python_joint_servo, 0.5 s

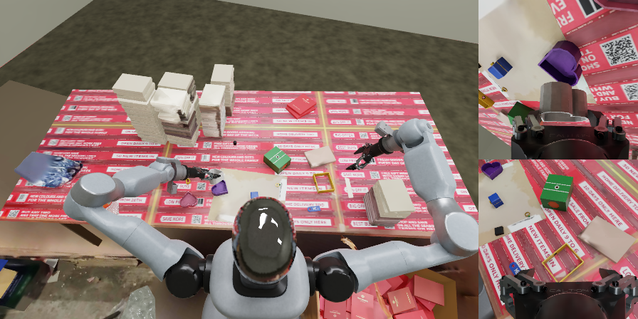R joints -111 -18 87 75 39 -32 -82, 500 -412 228, 19 41 -89, 85 -53 -6, 101. L joints 105 37 -42 -101 62 -7 -29, 509 193 94, 38 -66 -65, 57 72 -40, 70. Camera -154 36 1192, 56 3 -83, 3 -100 -2
right.servo_j([-1.937, -0.317, 1.515, 1.312, 0.688, -0.561, -1.437])
right.gripper.move(0.101)
left.servo_j([1.834, 0.654, -0.725, -1.769, 1.090, -0.123, -0.499])
left.gripper.move(0.070)

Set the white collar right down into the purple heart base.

left.servo_j([1.862, 0.645, -0.710, -1.767, 1.407, 0.135, -0.572])
left.gripper.move(0.029)
